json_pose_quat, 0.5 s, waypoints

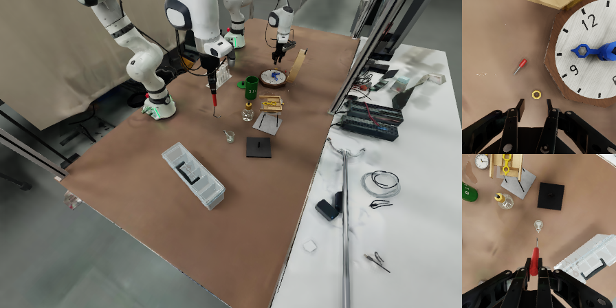R 445 -564 358, 0 1 -100, 57 -82 -1, 16. L 468 314 61, 0 0 -100, -42 -91 0, 44. Camera 852 -1125 857, -29 49 -82, 88 48 -2
{"right": {"position": [0.445, -0.564, 0.358], "rotation": [0.005, -0.955, -0.297, -0.003], "gripper": 0.016}, "left": {"position": [0.468, 0.314, 0.061], "rotation": [0.001, 0.977, -0.214, -0.002], "gripper": 0.044}}

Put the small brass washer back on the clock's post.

{"right": {"position": [0.447, -0.564, 0.359], "rotation": [0.001, -0.954, -0.299, -0.003], "gripper": 0.000}, "left": {"position": [0.468, 0.313, 0.015], "rotation": [0.000, 0.977, -0.215, -0.002]}}
